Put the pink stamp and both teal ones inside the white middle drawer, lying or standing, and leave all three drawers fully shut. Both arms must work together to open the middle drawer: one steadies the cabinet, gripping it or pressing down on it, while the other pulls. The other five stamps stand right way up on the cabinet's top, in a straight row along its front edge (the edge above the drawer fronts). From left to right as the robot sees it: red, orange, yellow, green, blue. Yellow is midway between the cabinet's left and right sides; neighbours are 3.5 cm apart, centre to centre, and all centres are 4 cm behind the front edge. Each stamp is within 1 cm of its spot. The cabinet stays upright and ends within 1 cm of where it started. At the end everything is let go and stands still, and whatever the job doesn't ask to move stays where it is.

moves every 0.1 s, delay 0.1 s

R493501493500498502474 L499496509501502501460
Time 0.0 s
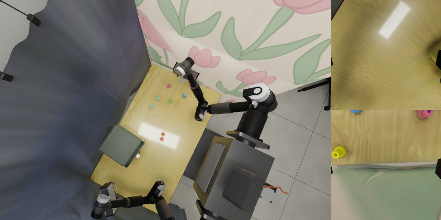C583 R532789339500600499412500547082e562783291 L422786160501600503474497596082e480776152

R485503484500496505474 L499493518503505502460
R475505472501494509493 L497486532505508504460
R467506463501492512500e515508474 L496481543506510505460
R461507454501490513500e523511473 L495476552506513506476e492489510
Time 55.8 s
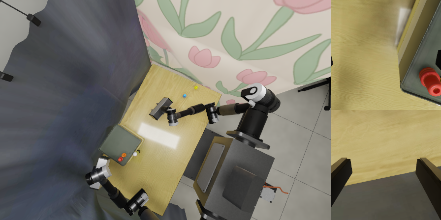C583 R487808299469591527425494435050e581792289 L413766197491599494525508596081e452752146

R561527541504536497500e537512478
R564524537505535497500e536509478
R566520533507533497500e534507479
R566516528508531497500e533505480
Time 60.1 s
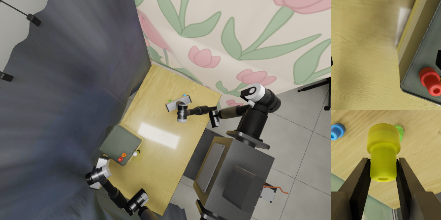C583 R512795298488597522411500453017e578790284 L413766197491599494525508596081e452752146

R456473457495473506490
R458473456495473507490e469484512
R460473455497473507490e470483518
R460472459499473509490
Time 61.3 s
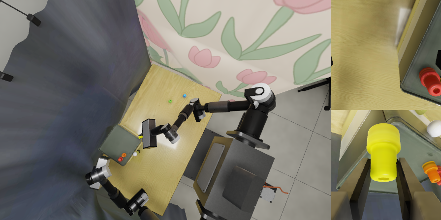C583 R455768237444581483513488402017e546767294 L413766197491599494525508596081e452752146

R462504459508485511490
R465505464507487510490e483479504
R474509476504493506490e485480508
R481511490502499502490
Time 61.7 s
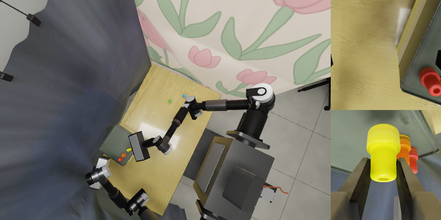C583 R440770221436574478533501406017e540761295 L413766197491599494525508596081e452752146

R490511497
R499512499
R501507500e497495509
R501503501e496493509
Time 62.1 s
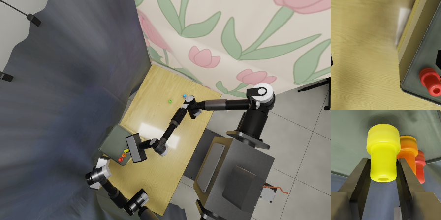C583 R438775220437574479532501405017e539759296 L413766197491599494525508596081e452752146

R499501503
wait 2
R501503500
R501504500
R501505500
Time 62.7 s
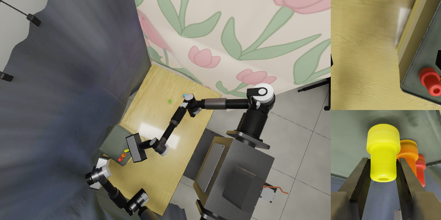C583 R438775221436574479532501405017e538757298 L413766197491599494525508596081e452752146

R501505500e497494508
R500503500500500499514e495491509
R499501502501500500514
hold
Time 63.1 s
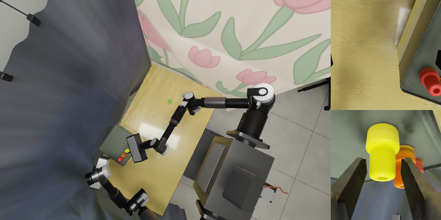C583 R438776220437574479533501405029e537756300 L413766197491599494525508596081e452752146

hold
R505490503
R510480505
R521481522503500492500
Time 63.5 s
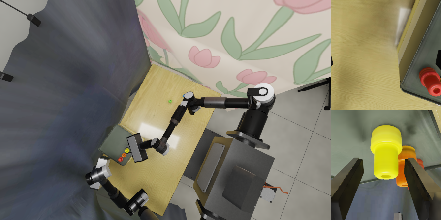C583 R440773221437575480532502405032e536754302 L413766197491599494525508596081e452752146

R531486539506500484500
R533491549507500480500
R535498554507500478500
R535508555508500477519
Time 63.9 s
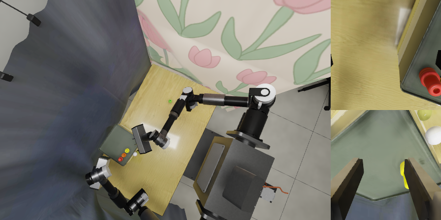C583 R456770241463592488533501406032e534749307 L413766197491599494525508596081e452752146

R535517554509501476519
R533527551509501476500e503505502
R531535547508500476500e505510498
R532541543508501475500
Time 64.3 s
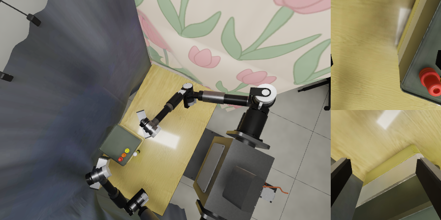C583 R472781264500600501533501406050e534747311 L413766197491599494525508596081e452752146

R531541544509501476500
R531542544508500477500
R531542544508500477500
R531542544509501476500e503508491
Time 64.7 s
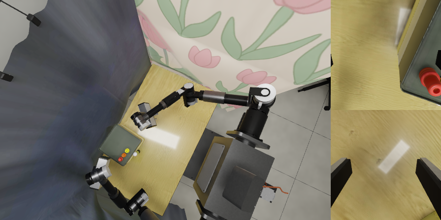C583 R485799283536593513534500406050e535749311 L413766197491599494525508596081e452752146

R531542544509501475500e500507484
R529538538508501478500
R525533535507500481500
R518525526505500486500
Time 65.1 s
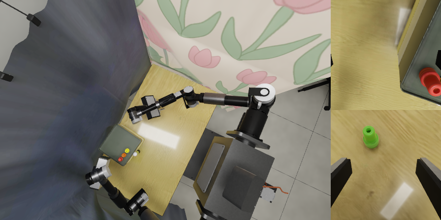C583 R498816301565573522533499406050e535751306 L413766197491599494525508596081e452752146

R513516517504501491500
R506507508502500496500
hold
hold
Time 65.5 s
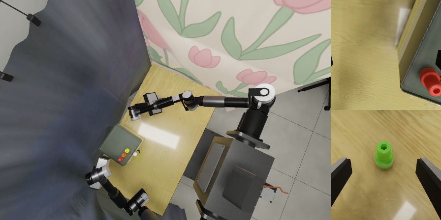C583 R501820305571567524532500405050e534751301 L413766197491599494525508596081e452752146

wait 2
R506506502
R512511504
R517516507
R519519508
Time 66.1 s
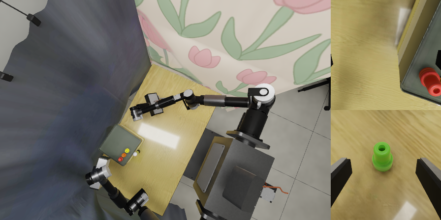C583 R505824306570567525533500406050e537755304 L413766197491599494525508596081e452752146

R517517507
R513513505
R507506503500500500460
R502502501500500500460
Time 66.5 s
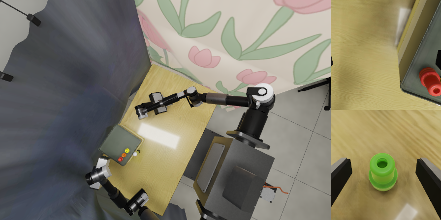C583 R511830308570567525533500406024e542760309 L413766197491599494525508596081e452752146

R500500500500500500476
R500500500500500500483
R500500500500500500484
R500500500500500500484
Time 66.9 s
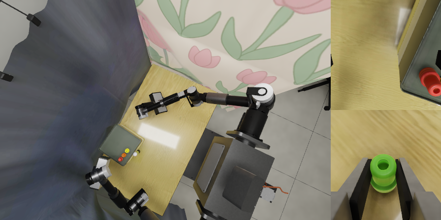C583 R511830308570567525533500406017e543760310 L413766197491599494525508596081e452752146

R500489500
R500478500
R491469490502507506490
R483462480504514511490
R474463469504521516490
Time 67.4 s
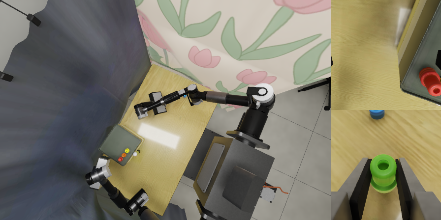C583 R508817304567571520522506403017e542759313 L413766197491599494525508596081e452752146

R467466461504528519490
R466465458502530518490
R466465457500531516490
R466465457498532514490
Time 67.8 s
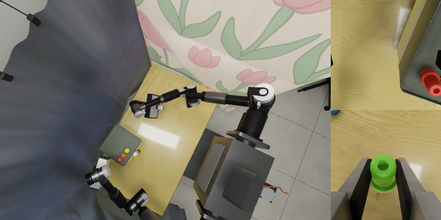C583 R493802287549587497473512405017e540756311 L413766197491599494525508596081e452752146

R466465458497533512490
R466464458496533509490
R466464457494533507490
R466464457491534505490
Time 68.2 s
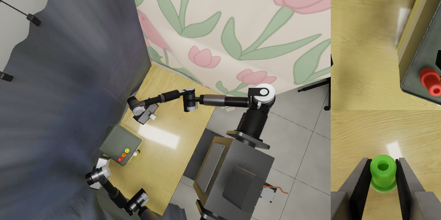C583 R480789271530592475432502427017e537755306 L413766197491599494525508596081e452752146

R467464457489533503490
R468468458488532501490
R468472460486532499490
R465479457484531496490e501503492
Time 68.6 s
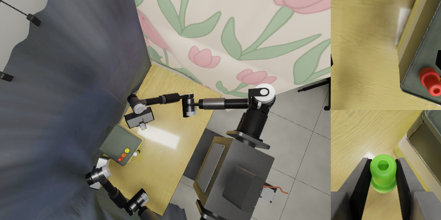C583 R463773251503585447403490479017e536756298 L413766197491599494525508596081e452752146

R461485453483529495490e501503492
R465496460483525494490
R471504463482522493490
R481509471490512496490
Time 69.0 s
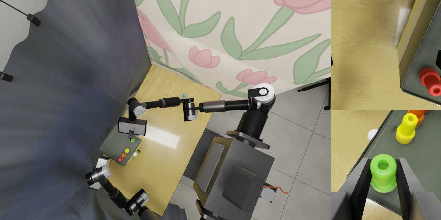C583 R448769234485571431402496517017e537758294 L413766197491599494525508596081e452752146

R491512477e498497504
R496511488e498496516
R500513501
R500508502
